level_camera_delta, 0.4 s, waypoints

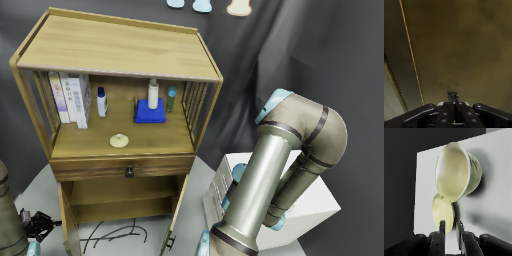R 553 789 544, 77 56 31, -52 83 -20, 18. L -371 1034 373, 69 59 42, 53 -1 -85, 0. Camera 711, 14 68 72, 98 -20 0

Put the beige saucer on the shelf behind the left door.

R543538516500500500499 L500500500500500500499
